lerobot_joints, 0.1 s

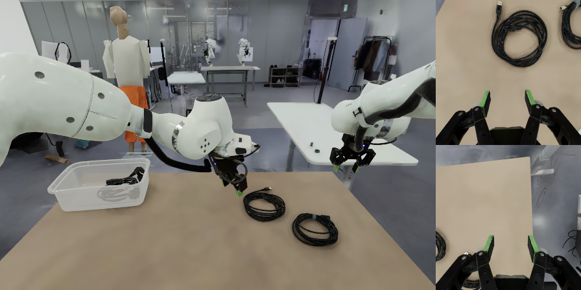R joints 11 12 -22 -112 7 134 -9, 634 -522 131, 20 -2 -98, -9 -100 0, 61. L joints -25 24 -19 -97 7 136 8, 538 -85 117, 17 -22 -96, -79 -61 0, 64. Camera -69 -30 578, 90 0 -43, 0 -100 0
{"right_j1.pos": 10.9, "right_j2.pos": 12.0, "right_j3.pos": -22.0, "right_j4.pos": -112.4, "right_j5.pos": 7.5, "right_j6.pos": 134.4, "right_j7.pos": -8.5, "right_grip.pos": 73, "left_j1.pos": -25.2, "left_j2.pos": 24.0, "left_j3.pos": -18.8, "left_j4.pos": -97.1, "left_j5.pos": 7.3, "left_j6.pos": 135.7, "left_j7.pos": 8.3, "left_grip.pos": 77}

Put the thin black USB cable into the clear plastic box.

{"right_j1.pos": 10.9, "right_j2.pos": 12.0, "right_j3.pos": -22.0, "right_j4.pos": -112.4, "right_j5.pos": 7.5, "right_j6.pos": 134.4, "right_j7.pos": -8.5, "right_grip.pos": 73, "left_j1.pos": -27.3, "left_j2.pos": 28.3, "left_j3.pos": -19.4, "left_j4.pos": -91.8, "left_j5.pos": 8.6, "left_j6.pos": 134.3, "left_j7.pos": 9.3, "left_grip.pos": 77}
